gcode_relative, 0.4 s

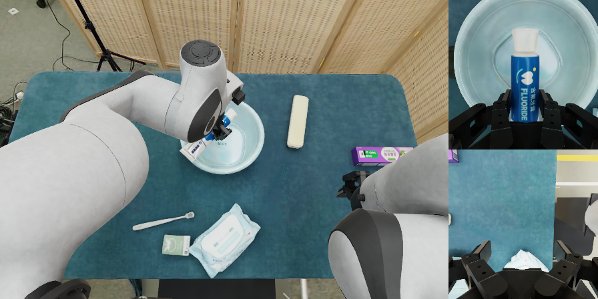R 324 -246 293, -4 -1 -100, -100 -3 4, 85. L 568 45 149, 1 -3 -100, -66 -75 1, 36. Camera 241 3 856, 36 1 -93, 5 -100 1

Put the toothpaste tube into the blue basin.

T2 G91 G1 X11.5 Y-18.1 Z-0.4 A0.0 B0.2 C2.3 S0.0
